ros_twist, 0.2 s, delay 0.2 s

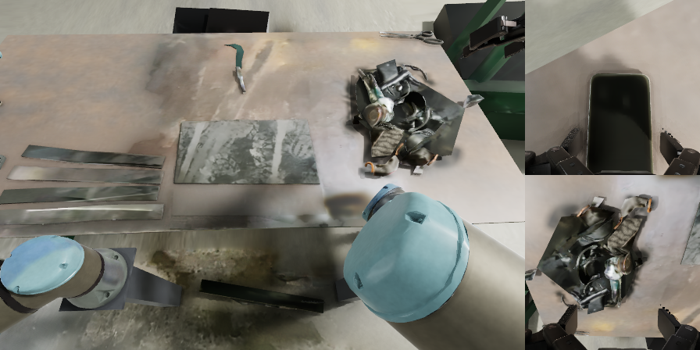R 370 -497 416, 48 0 -88, -1 100 -1, 87. L 685 1103 17, 14 24 -96, 86 -50 0, 87. Camera -114 0 749, 50 -2 -87, -3 -100 1

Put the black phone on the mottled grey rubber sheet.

right_twist: {linear: {x: 0.000, y: 0.000, z: 0.000}, angular: {x: 0.00, y: 0.00, z: 0.00}}
right_gripper: {position: 0.087}
left_twist: {linear: {x: 0.002, y: 0.004, z: -0.006}, angular: {x: 0.05, y: -0.02, z: 0.03}}
left_gripper: {position: 0.088}
